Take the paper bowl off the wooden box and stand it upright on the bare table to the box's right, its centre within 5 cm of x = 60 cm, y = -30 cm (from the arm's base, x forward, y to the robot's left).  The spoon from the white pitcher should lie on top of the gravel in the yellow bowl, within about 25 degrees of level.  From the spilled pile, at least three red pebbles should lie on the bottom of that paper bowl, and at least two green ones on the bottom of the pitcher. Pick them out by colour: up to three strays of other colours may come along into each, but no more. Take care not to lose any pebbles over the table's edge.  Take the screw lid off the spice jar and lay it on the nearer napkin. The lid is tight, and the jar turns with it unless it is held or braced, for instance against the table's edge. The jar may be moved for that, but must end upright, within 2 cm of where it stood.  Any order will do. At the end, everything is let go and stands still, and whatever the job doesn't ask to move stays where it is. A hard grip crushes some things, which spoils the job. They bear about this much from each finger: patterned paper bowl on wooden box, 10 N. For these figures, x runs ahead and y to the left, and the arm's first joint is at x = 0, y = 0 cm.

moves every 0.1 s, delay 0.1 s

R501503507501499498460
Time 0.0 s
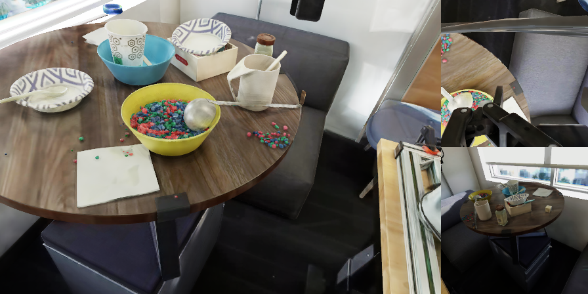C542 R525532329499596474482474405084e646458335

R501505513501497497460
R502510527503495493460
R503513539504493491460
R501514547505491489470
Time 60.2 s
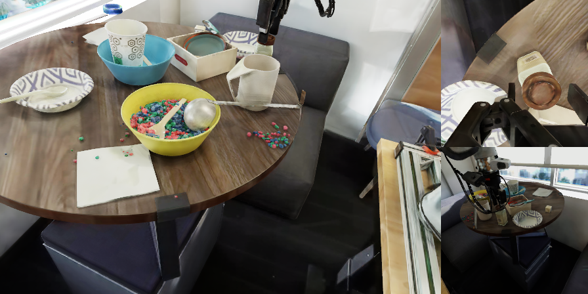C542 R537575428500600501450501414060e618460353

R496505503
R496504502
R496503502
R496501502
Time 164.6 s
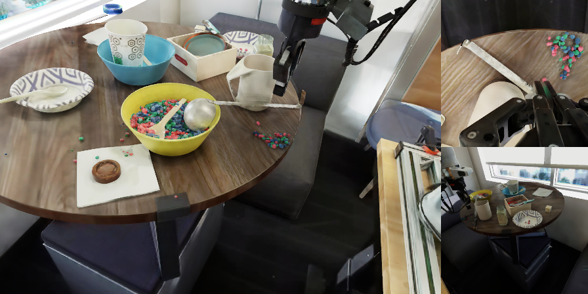C542 R538577378499600501457500410004e638458337

R495461517499491498496
R493465521499491498496
R490480527499491498496
R488494532499491498496
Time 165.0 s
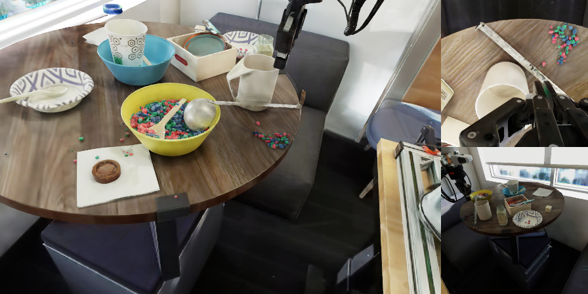C542 R536567382498600500463499407004e640458337

R487512534499491497496
R485526535499492496496
R486525527500494496496
R486529524500495497496
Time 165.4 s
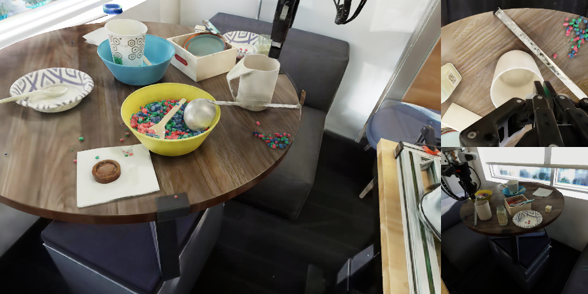C542 R533568390498600499472499404004e635458340

R487529521501496498496
R489525518501497499496
R491524515
R493521512
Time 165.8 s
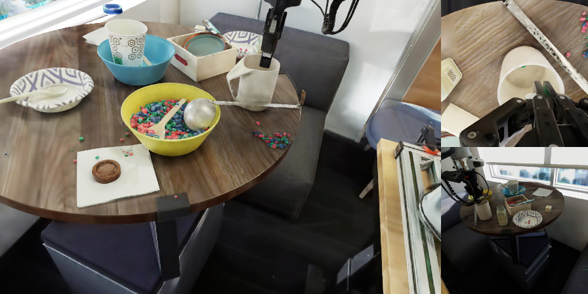C542 R531575393499600499474499403004e628458343

R494519511
R495518510
R496516509
R497516508
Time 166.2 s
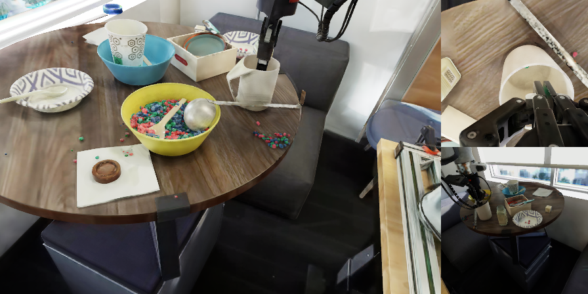C542 R530579394500600500475499403004e625458344

R498516507
R498516507
R499515506
R499512506
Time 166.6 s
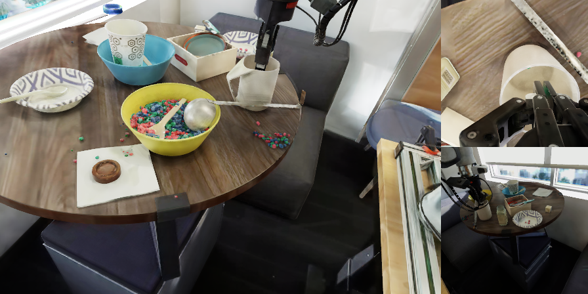C542 R530581394500600500475500403004e624458345

R500510506
R500508506
R500507505
R500507505
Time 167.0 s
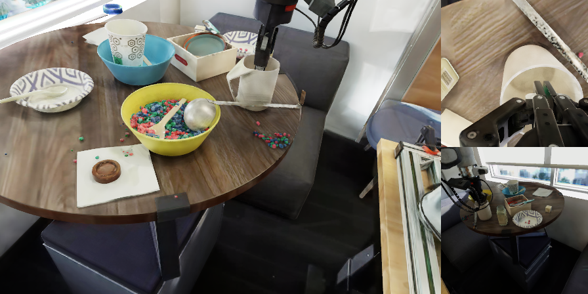C542 R530582395500600500475500403004e623459346

R500507504
R500505503
R500503501
hold
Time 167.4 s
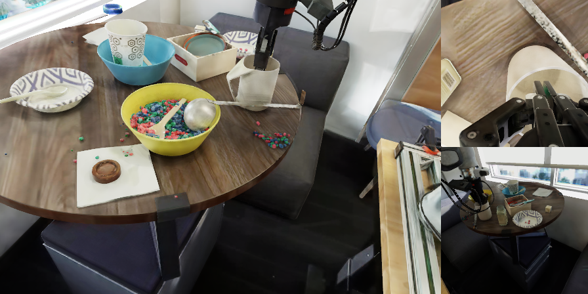C542 R530584396500600500475500403004e622459346

R499499499
R499498499
R499498499
R499498499
R499498499
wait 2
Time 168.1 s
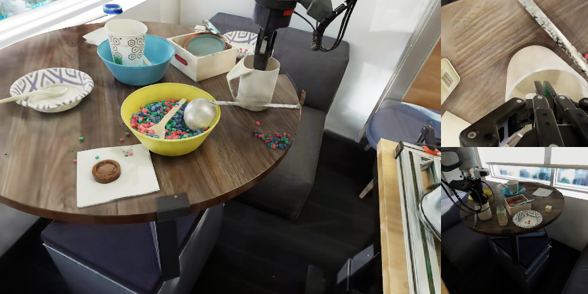C542 R530584395500600500475500403004e621459346

hold
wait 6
R501499500500500499514
R501500500500500499510
R501500500500500499510
